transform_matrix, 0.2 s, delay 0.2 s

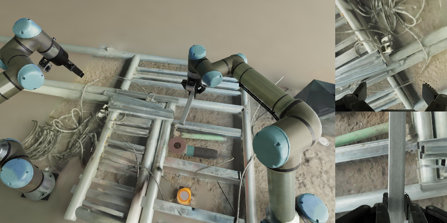R 541 -124 222, 8 -2 -100, 24 97 0, 26. L 459 458 407, 32 -13 -94, 53 85 6, 88. Camera -221 -70 1110, 57 7 -82, 12 -99 0
right matrix: -0.968 0.240 0.080 0.541 0.239 0.971 -0.022 -0.124 -0.083 -0.002 -0.997 0.222; gripper: 0.026
left matrix: -0.790 0.526 0.316 0.459 0.515 0.848 -0.126 0.458 -0.334 0.063 -0.940 0.407; gripper: 0.088

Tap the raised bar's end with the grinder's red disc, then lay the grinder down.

right gripper: 0.000
left matrix: -0.546 0.819 0.178 0.435 0.810 0.570 -0.140 0.264 -0.216 0.068 -0.974 0.362
